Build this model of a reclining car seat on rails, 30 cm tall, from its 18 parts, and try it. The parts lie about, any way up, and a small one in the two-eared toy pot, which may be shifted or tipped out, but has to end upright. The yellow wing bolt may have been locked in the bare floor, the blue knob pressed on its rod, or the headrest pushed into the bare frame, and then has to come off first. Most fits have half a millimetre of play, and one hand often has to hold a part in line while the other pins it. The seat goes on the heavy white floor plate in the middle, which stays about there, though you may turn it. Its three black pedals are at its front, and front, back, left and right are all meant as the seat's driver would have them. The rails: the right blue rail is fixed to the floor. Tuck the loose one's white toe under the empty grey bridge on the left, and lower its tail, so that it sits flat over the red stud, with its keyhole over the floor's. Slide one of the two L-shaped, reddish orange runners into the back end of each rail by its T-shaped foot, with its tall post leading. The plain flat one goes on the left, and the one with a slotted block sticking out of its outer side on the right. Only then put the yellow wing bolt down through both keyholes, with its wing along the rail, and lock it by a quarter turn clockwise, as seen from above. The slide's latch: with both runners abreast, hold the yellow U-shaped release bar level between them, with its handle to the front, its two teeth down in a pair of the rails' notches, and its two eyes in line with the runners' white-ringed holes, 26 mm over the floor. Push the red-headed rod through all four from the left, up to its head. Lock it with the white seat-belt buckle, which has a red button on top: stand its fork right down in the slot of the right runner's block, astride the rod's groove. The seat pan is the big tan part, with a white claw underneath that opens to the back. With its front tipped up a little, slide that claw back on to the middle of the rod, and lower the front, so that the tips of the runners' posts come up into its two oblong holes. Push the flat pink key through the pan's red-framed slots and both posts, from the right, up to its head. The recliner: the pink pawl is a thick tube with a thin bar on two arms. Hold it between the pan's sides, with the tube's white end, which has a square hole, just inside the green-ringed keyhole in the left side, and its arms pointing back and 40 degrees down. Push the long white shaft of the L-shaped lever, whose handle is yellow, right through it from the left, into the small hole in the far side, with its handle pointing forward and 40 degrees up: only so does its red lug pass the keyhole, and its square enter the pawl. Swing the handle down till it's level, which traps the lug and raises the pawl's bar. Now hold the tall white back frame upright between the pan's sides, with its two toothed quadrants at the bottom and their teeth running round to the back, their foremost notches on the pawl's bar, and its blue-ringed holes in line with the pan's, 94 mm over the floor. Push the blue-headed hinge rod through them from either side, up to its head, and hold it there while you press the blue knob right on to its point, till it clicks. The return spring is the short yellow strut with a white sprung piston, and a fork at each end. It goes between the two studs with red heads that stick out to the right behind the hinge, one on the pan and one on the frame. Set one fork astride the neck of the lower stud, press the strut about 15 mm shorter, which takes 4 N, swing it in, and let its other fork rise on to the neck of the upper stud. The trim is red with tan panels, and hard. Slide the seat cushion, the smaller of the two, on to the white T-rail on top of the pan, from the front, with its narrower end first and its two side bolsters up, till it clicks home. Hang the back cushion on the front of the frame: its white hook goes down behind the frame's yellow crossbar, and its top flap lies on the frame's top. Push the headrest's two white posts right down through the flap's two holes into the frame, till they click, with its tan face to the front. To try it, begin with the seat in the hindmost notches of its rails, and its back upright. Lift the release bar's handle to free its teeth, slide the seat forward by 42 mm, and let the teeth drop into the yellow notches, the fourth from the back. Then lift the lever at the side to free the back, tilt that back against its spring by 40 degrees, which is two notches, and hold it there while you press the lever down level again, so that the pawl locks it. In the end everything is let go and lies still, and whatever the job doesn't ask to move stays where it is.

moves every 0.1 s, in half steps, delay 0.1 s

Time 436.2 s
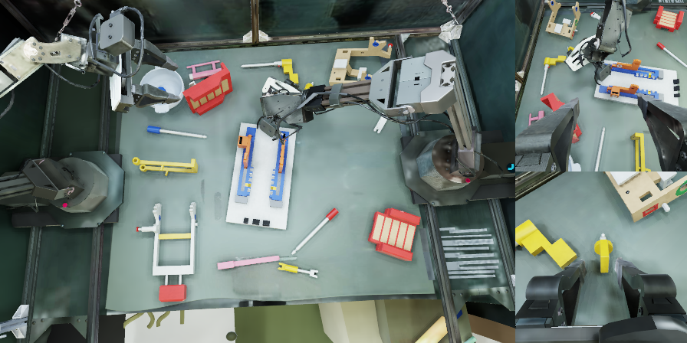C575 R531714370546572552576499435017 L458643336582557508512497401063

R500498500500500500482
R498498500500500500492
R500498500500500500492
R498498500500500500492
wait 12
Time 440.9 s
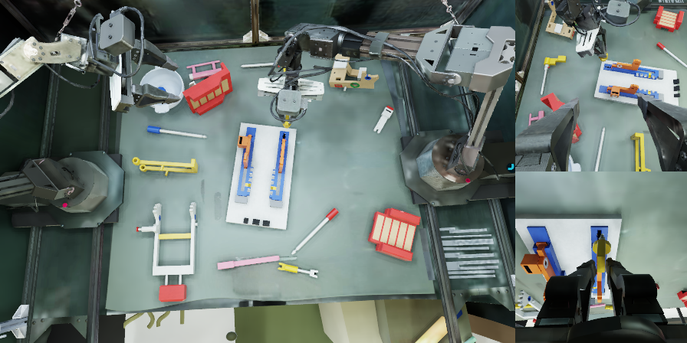C575 R515698337497589454599497488008 L458643336582557508512497401063

R499524484492502503492
R501522486494502502492
R501520486
R503520486
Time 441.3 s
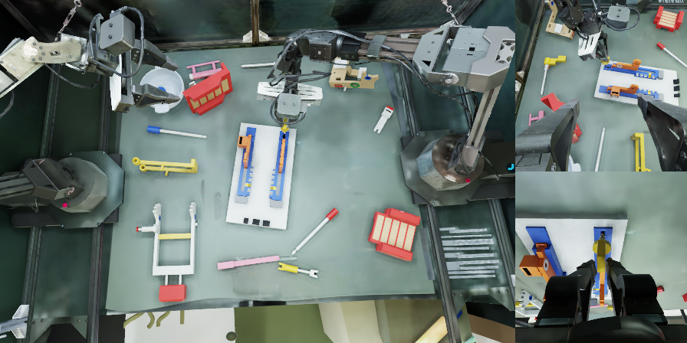C575 R514700336495588452599499487008 L458643336582557508512497401063

R503522484
R503516484
R503510486
R503508486
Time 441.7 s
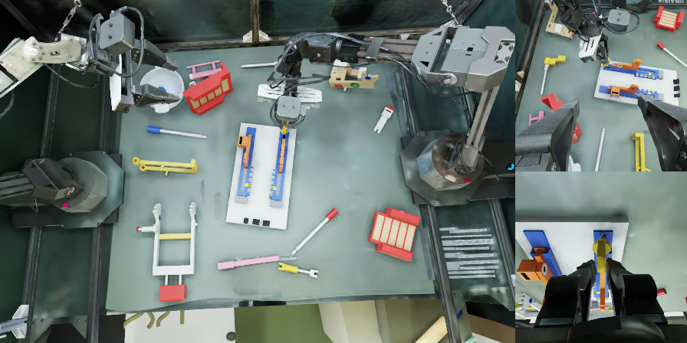C575 R514702335494588452599499486008 L458643336582557508512497401063

R503508488
R505508488
R505506488
R503506488
R503506488
R503506488
R503506488
R503506488
R503506490
R503506488
R503506488
R503506488
R505506488
R503506488
R503506488
R503506488
R503506488
R503506488
R503506488
R503506488
R502504492
R502502496
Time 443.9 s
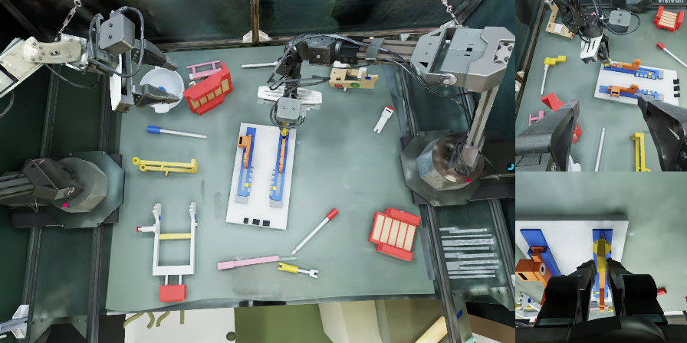C575 R514703334495587451599499487008 L458643336582557508512497401063

hold
R502504496
R500502496
hold
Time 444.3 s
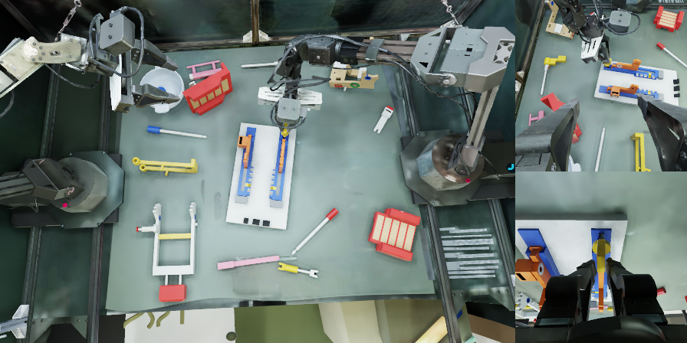C575 R514703334495587451599498487008 L458643336582557508512497401063

hold
R500498494504502504492
R499498488508502506492
R499494490508502506492
R499494492
R498490498
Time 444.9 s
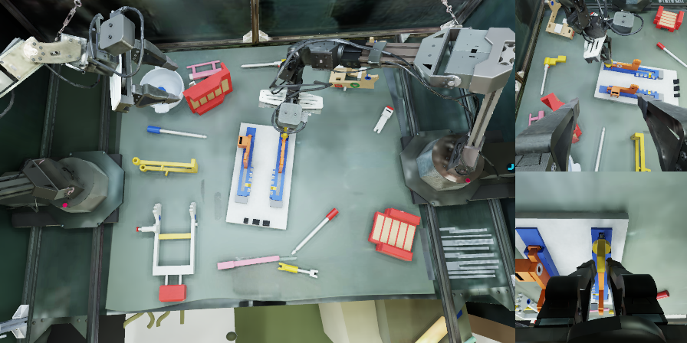C575 R514704333492588453599501486008 L458643336582557508512497401063

R500490500
R500488498
R498488498
R500488500
R500486500
R500488500
R500488498
R498486500
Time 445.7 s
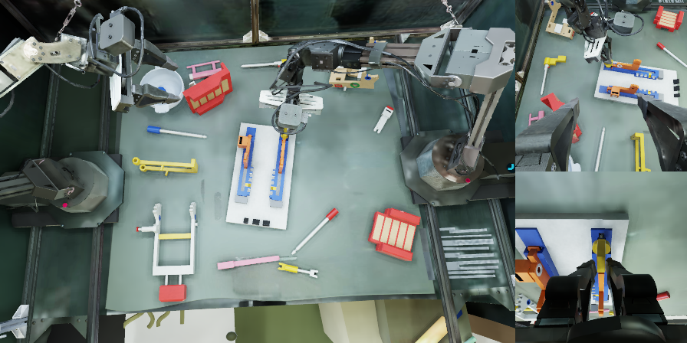C575 R514704333492588454599501485008 L458643336582557508512497401063

R500490498
R498490500
R500492500
R500492500
R500492500
R500494500
R500496500
R500502500
R500504500
R500508500
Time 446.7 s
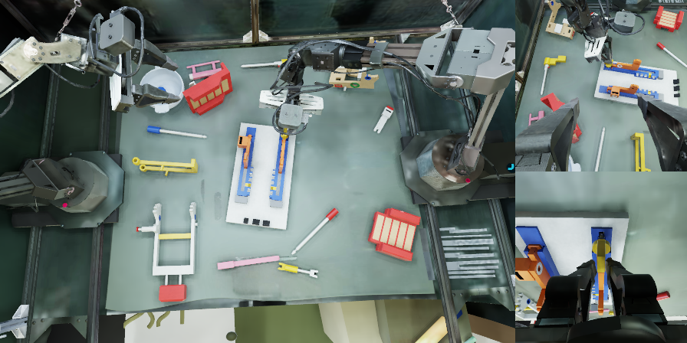C575 R514704332492588454599502485008 L458643336582557508512497401063

R500510500
R500514500
R500516498
R500514498
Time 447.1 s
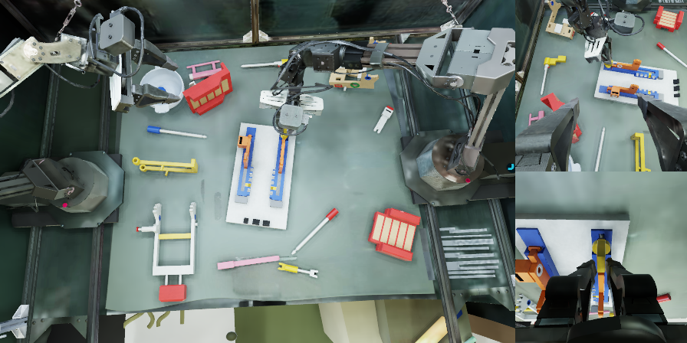C575 R514705333491589454599502485008 L458643336582557508512497401063

R500516500
R500512498
R500508498
R500506498
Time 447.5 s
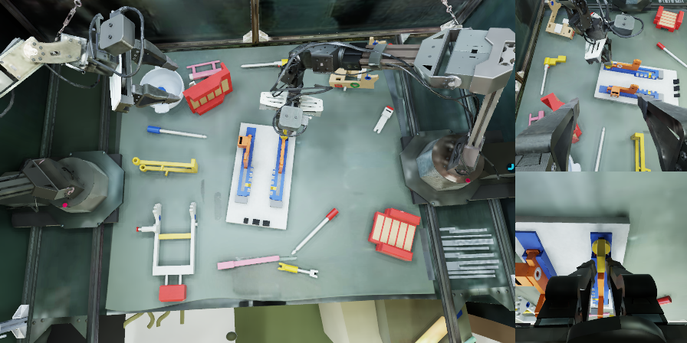C575 R514706333491589454599502485008 L458643336582557508512497401063

R500504498
R500506500
R500504500
R500504500
R500504498
R500504498
R500504500
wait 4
R498502500498510500492
R498500500498520500492
R496500500500528500492
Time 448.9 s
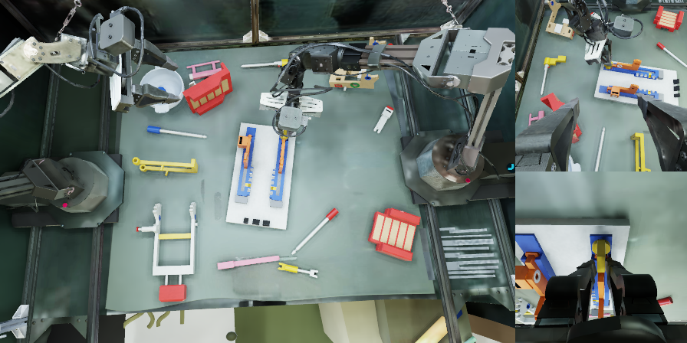C575 R514707333489588454598502481008 L458643336582557508512497401063

R498500500500532500492
R498502498500532498492
R498502500500534498492
R498502500500534500492
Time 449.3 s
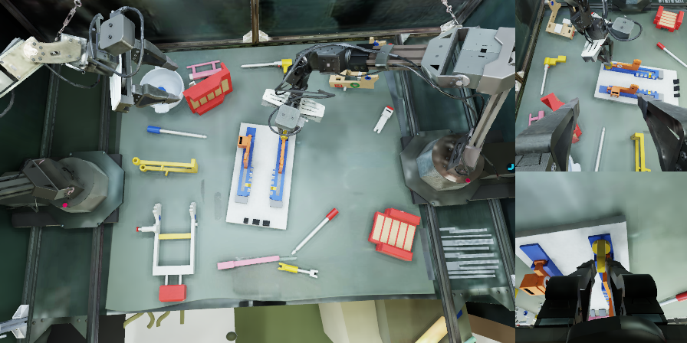C575 R514707333481588457593501462008 L458643336582557508512497401063

R500504500500534500492
R498504500502534500492
R498502500502534500492
R500504500500532498492
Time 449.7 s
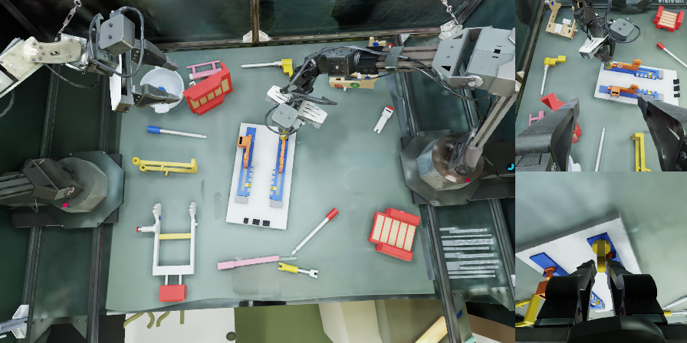C575 R513707333472588462582501443008 L458643336582557508512497401063

R498502500500532500492
R498504500502532500492
R500504500502532500492
R500504500502532498492
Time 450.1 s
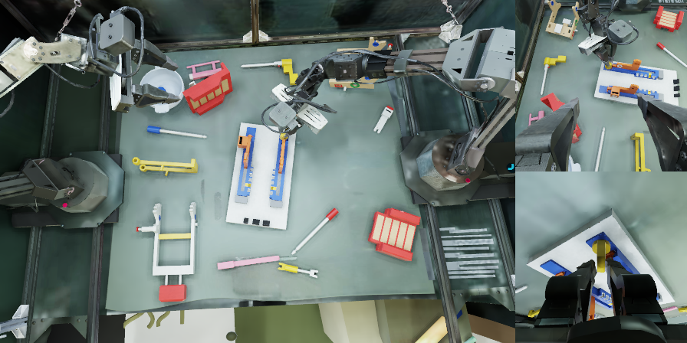C575 R513707333465588468569501428008 L458643336582557508512497401063

R500502500500532498492
R500504502502532498492
R500504502502532500492
R500504502502530500492
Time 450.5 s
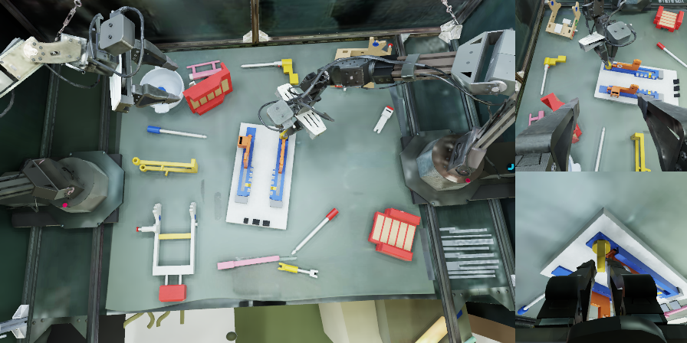C575 R513707333460588476553501415008 L458643336582557508512497401063

R500502500502530500492
R500502502502530498492
R500504502502532498492
R502504502502530500492
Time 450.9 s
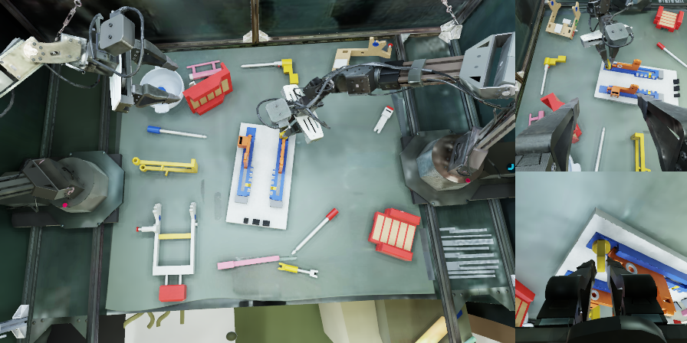C575 R512707334456589484534500406008 L458643336582557508512497401063

R502504502504530500492
R502504502502532500492
R500502502502530498492
R502504504504530498492
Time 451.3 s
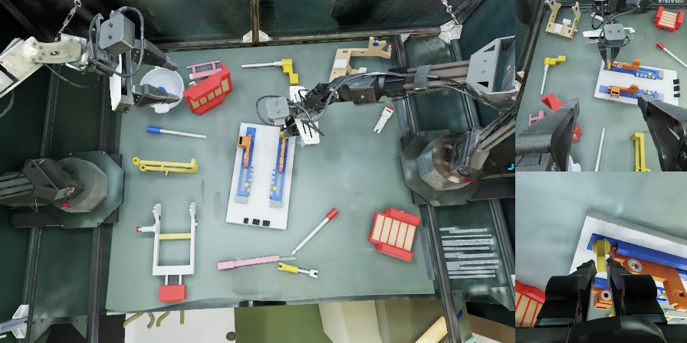C575 R512707334454589494514500401008 L458643336582557508512497401063

R502504502504528498492
R502504502504528498492
R504504502502528498492
R502504502504526500492
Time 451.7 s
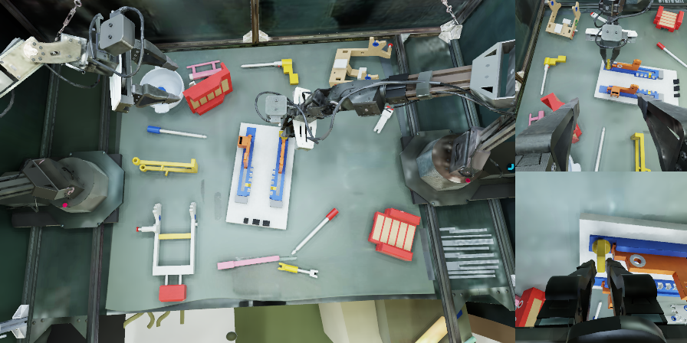C575 R512707334455589503493500400008 L458643336582557508512497401063

R502504502504524500492
R502504502504514500492
R502504502
R502504502
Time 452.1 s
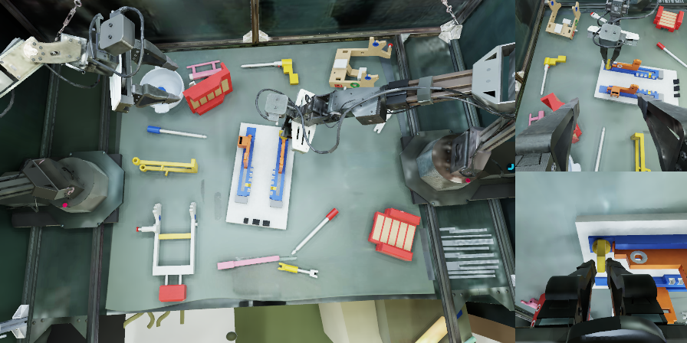C575 R512707335455589509482501402008 L458643336582557508512497401063

R502504502
hold
R504504500
R502504502
R502504500
R502504500
R504506502
R502504500
R504506500
R502504500
hold
R502502500500500498514
R502502500500500498509
R500504502500500500506
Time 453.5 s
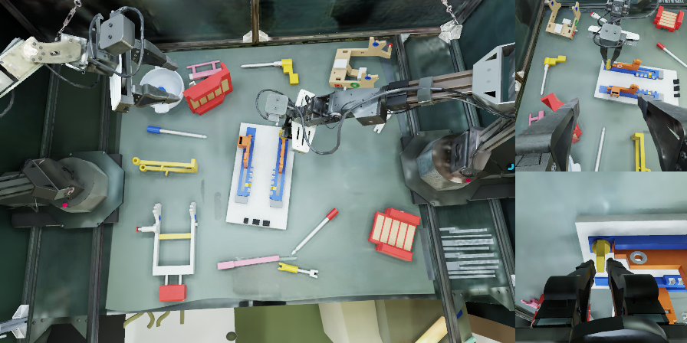C575 R513707334456589509482501402017 L458643336582557508512497401063

R498502504
R498502504
R498502504
R498502504
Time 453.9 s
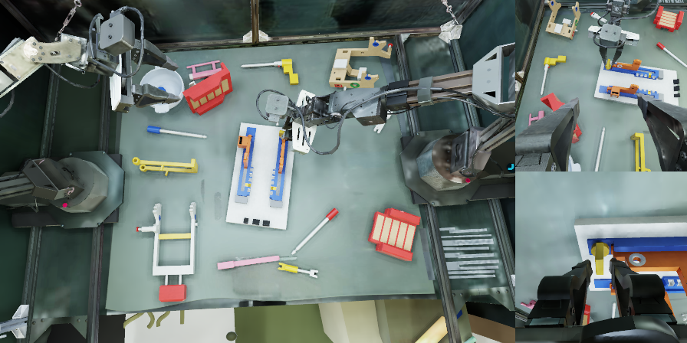C575 R513708334456589509482501402017 L458643336582557508512497401063

R498500506
R498502506
R498500504
R498500504
R498500504
R498502504
R498500504
R498500504
R498500504
R498502504
R498500504
R498500504
hold
R504490504
R508482500
R519462491500496500500
R523446483
R527458460500484498500
R524474439502474494500
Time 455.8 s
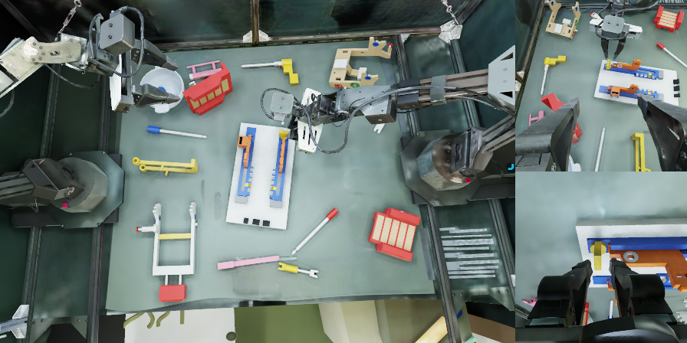C575 R517702331457590507485501401017 L458643336582557508512497401063

R525490423502468492522
R525498421502466492522
R518500441502474494513
R522502443502474494500
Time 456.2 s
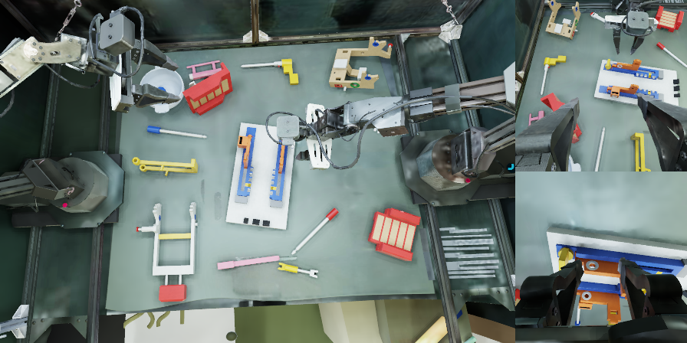C575 R522702318462592500505502400039 L458643336582557508512497401063

R526502437502470494500
R521502447500476494500
R527502446500474494500
R534504442502470492500
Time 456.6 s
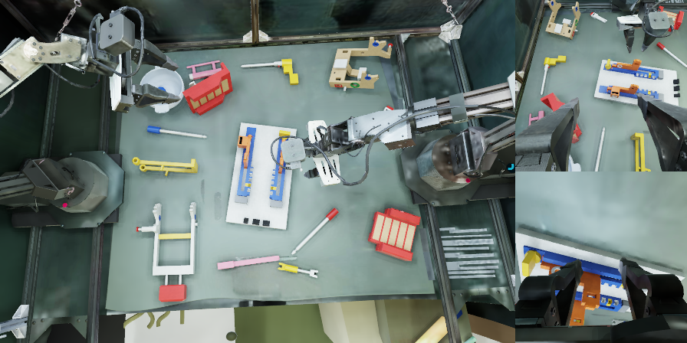C575 R526704308467594495521502402039 L458643336582557508512497401063

R525502451502474496500
R529502448502472494500
R538502444502470494500
R531502456502476496500
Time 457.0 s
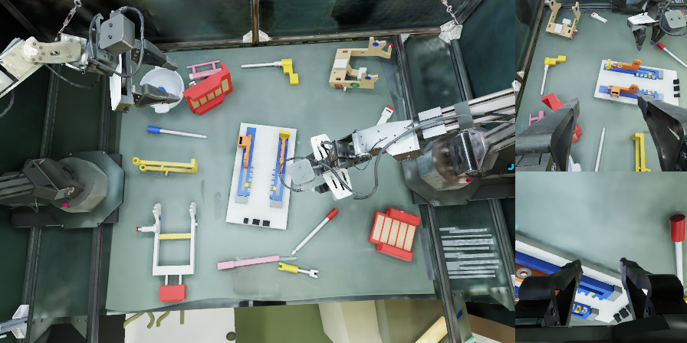C575 R532705298473596490538502408039 L458643336582557508512497401063

R533502456500474494500
R537504458500472494500
R533502460500476494500
R530502466502480496500
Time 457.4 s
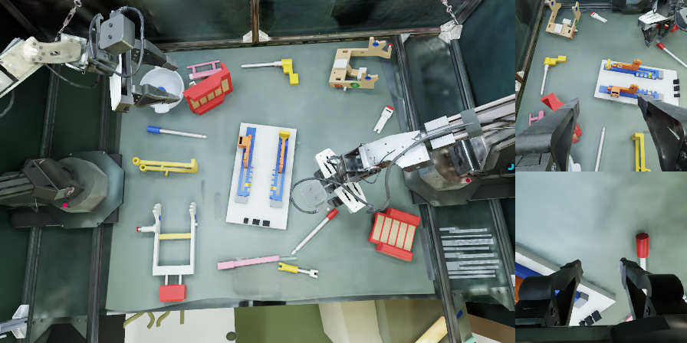C575 R539706291478597487553500415039 L458643336582557508512497401063

R528500472502482496500
R526500476500482498500
R519500481500484498500
R515500485500488498500
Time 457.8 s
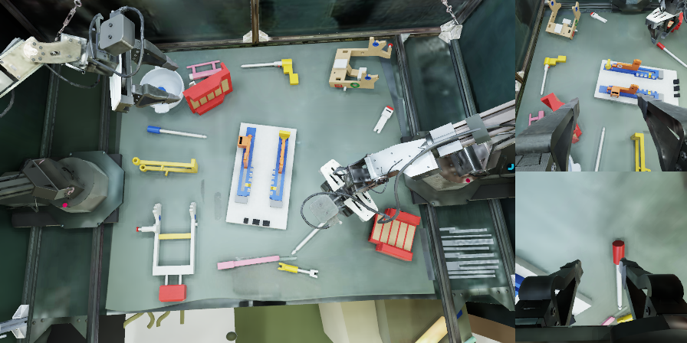C575 R543706286482597485562499421039 L458643336582557508512497401063

R511500489500492498500
R513500491500494500500
R513500491502492500500
R511500489502492500500
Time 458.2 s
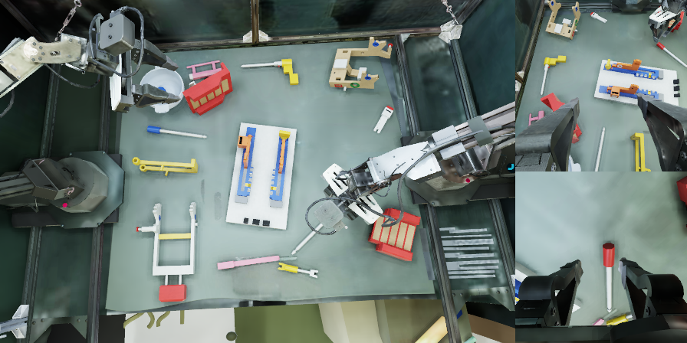C575 R545707284484597484565498424039 L458643336582557508512497401063

R511498489500490498500
R508500497500494498500
R504498500
hold
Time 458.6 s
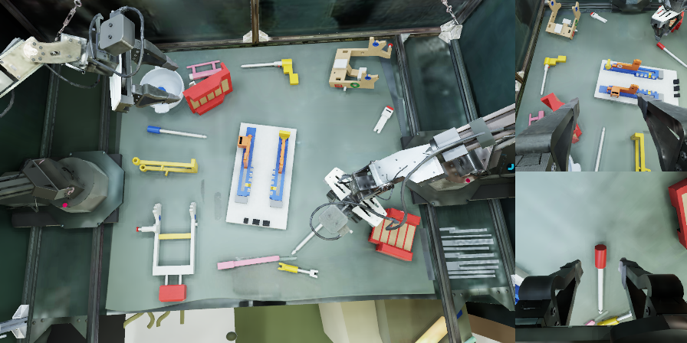C575 R547707283486598484568498427039 L458643336582557508512497401063

hold
R498508500
R494518498
R494530496
R496534496
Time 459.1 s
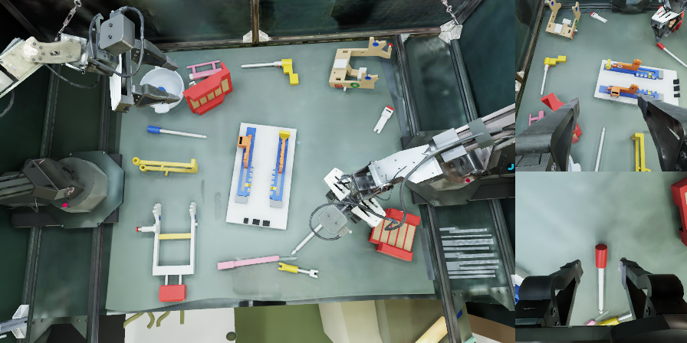C575 R546709282485597484568498426039 L458643336582557508512497401063

R500532496
R500526498
R500524498
R498522498
